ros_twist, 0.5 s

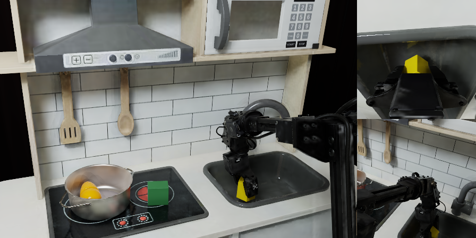R 359 -100 -14, -3 -25 -97, 99 -12 0, 40. Camera -193 332 420, 84 -40 -38, -42 -91 3

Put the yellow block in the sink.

twist: {linear: {x: 0.000, y: 0.000, z: -0.025}, angular: {x: 0.00, y: 0.00, z: 0.00}}
gripper: {position: 0.000}
